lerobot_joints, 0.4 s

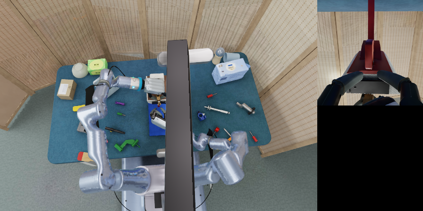R joints 29 -110 23 -78 54 -46 75, 383 -4 159, 99 -5 -9, 5 100 0, 21, tips 3 76 130, 5 122 137, -7 87 84, -25 86 81, -44 91 80. L joints -87 -84 11 -28 131 78 -70, 412 -6 238, -24 -11 -96, 2 -99 11, 17, tips -1 73 134, 1 115 142, 11 83 87, 29 84 82, 48 90 80. Camera -38 22 1253, 37 -2 -93, -8 -100 -1
{"right_j1.pos": 29.1, "right_j2.pos": -110.1, "right_j3.pos": 22.7, "right_j4.pos": -77.9, "right_j5.pos": 54.2, "right_j6.pos": -46.4, "right_j7.pos": 75.2, "right_grip.pos": 21, "right_thumb_x.pos": 3.0, "right_thumb_y.pos": 76.4, "right_thumb_z.pos": 130.4, "right_index_x.pos": 5.2, "right_index_y.pos": 121.6, "right_index_z.pos": 137.1, "right_middle_x.pos": -6.9, "right_middle_y.pos": 86.8, "right_middle_z.pos": 83.7, "right_ring_x.pos": -25.1, "right_ring_y.pos": 86.2, "right_ring_z.pos": 80.7, "right_little_x.pos": -44.3, "right_little_y.pos": 91.0, "right_little_z.pos": 80.2, "left_j1.pos": -87.2, "left_j2.pos": -83.9, "left_j3.pos": 11.4, "left_j4.pos": -28.1, "left_j5.pos": 130.6, "left_j6.pos": 78.4, "left_j7.pos": -70.5, "left_grip.pos": 17, "left_thumb_x.pos": -0.6, "left_thumb_y.pos": 73.0, "left_thumb_z.pos": 134.3, "left_index_x.pos": 1.1, "left_index_y.pos": 115.2, "left_index_z.pos": 141.7, "left_middle_x.pos": 11.1, "left_middle_y.pos": 82.8, "left_middle_z.pos": 87.0, "left_ring_x.pos": 29.0, "left_ring_y.pos": 83.6, "left_ring_z.pos": 82.3, "left_little_x.pos": 47.7, "left_little_y.pos": 89.6, "left_little_z.pos": 80.0}

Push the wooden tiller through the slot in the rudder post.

{"right_j1.pos": 29.1, "right_j2.pos": -110.1, "right_j3.pos": 22.7, "right_j4.pos": -77.9, "right_j5.pos": 54.2, "right_j6.pos": -46.4, "right_j7.pos": 75.2, "right_grip.pos": 27, "right_thumb_x.pos": 3.0, "right_thumb_y.pos": 76.8, "right_thumb_z.pos": 130.3, "right_index_x.pos": 5.2, "right_index_y.pos": 121.3, "right_index_z.pos": 137.1, "right_middle_x.pos": -6.9, "right_middle_y.pos": 86.8, "right_middle_z.pos": 83.7, "right_ring_x.pos": -25.1, "right_ring_y.pos": 86.2, "right_ring_z.pos": 80.7, "right_little_x.pos": -44.3, "right_little_y.pos": 91.0, "right_little_z.pos": 80.2, "left_j1.pos": -94.3, "left_j2.pos": -86.8, "left_j3.pos": 16.6, "left_j4.pos": -15.9, "left_j5.pos": 137.5, "left_j6.pos": 83.0, "left_j7.pos": -78.2, "left_grip.pos": 0, "left_thumb_x.pos": -0.5, "left_thumb_y.pos": 72.4, "left_thumb_z.pos": 134.5, "left_index_x.pos": 1.1, "left_index_y.pos": 115.3, "left_index_z.pos": 141.7, "left_middle_x.pos": 11.1, "left_middle_y.pos": 82.8, "left_middle_z.pos": 87.0, "left_ring_x.pos": 29.0, "left_ring_y.pos": 83.6, "left_ring_z.pos": 82.3, "left_little_x.pos": 47.7, "left_little_y.pos": 89.6, "left_little_z.pos": 80.0}
